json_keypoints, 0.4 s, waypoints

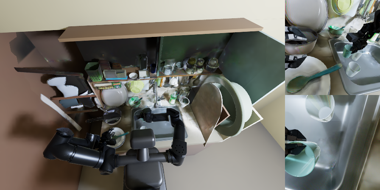R 473 -52 124, 14 3 -99, 96 24 14, 5. L 293 275 292, 73 -39 -56, -62 -5 -78, 35. Camera -126 0 1343, 63 -3 -78, -7 -100 -1
{"right": {"points": [456.9, -54.8, 243.2, 461.2, -54.6, 122.6, 485.4, -48.5, 126.2]}, "left": {"points": [205.4, 322.1, 359.3, 275.8, 273.4, 270.8, 310.0, 276.1, 313.5]}}

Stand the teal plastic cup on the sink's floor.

{"right": {"points": [455.2, -53.4, 228.3, 461.1, -52.9, 108.1, 480.3, -47.9, 110.7]}, "left": {"points": [205.4, 322.1, 359.2, 275.8, 273.4, 270.8, 309.9, 276.0, 313.4]}}
